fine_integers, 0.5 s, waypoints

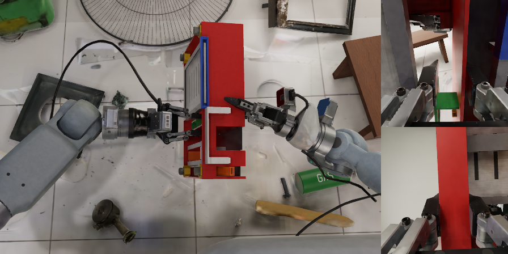R 418 -24 357, 33 92 23, 19 17 -97, 25. L 385 10 291, 1 -99 -16, -98 2 -20, 25. Camera 105 62 1183, 30 -1 -96, -2 -100 0
41835,-2357,35654,-13413,1486,-3922,2456,38452,976,29129,12181,-14856,12762,2549

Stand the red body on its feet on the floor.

42040,-2362,35843,-13376,1487,-3946,20,38265,2484,28750,12293,-14903,12631,2576
